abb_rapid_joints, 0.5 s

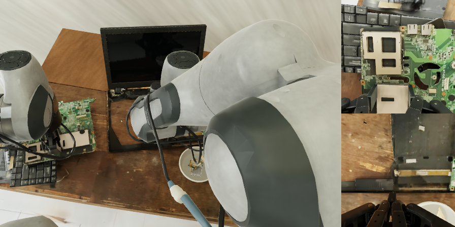R joints 35 12 -10 -142 5 154 8, 430 -31 62, 0 1 -100, 20 -98 -1, 2. L joints 30 -6 -21 -163 -5 158 -98, 357 297 78, 0 1 -100, 93 36 1, 53. Camera 4 -22 845, 55 0 -83, 11 -99 8
T_ROB_R: MoveAbsJ [35.1,12.0,-9.7,-142.2,5.3,153.8,8.4], vmax, fine, tool0;
T_ROB_R: g_MoveTo 2.5;
T_ROB_L: MoveAbsJ [29.9,-5.6,-20.6,-163.2,-4.9,158.4,-97.9], vmax, fine, tool0;
T_ROB_L: g_MoveTo 52.8;

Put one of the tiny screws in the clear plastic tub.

T_ROB_R: MoveAbsJ [33.0,6.1,-12.0,-150.9,2.9,156.4,5.4], vmax, fine, tool0;
T_ROB_R: g_MoveTo 0.0;
T_ROB_L: g_MoveTo 13.5;
